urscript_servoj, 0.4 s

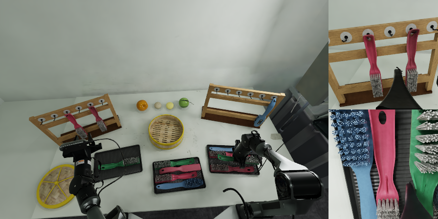R joints -1 89 -45 -2 50 99, 245 -309 62, 2 -2 -100, -99 16 -2, 25. L joints 38 52 -30 66 -24 -56, 298 422 294, 95 28 -15, 26 -96 -12, 45. Camera -71 74 926, 62 -2 -79, -6 -100 -2
servoj([-0.0227, 1.5478, -0.7840, -0.0341, 0.8717, 1.7285]) # right
rq_move(192) # right
servoj([0.6701, 0.9153, -0.5229, 1.1504, -0.4167, -0.9700]) # left
rq_move(140) # left

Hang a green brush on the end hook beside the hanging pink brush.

servoj([-0.0380, 1.3682, -0.7576, 0.1257, 0.9118, 1.5970]) # right
rq_move(224) # right
servoj([0.6198, 0.7071, -0.4067, 1.1598, -0.4774, -0.9117]) # left
rq_move(137) # left
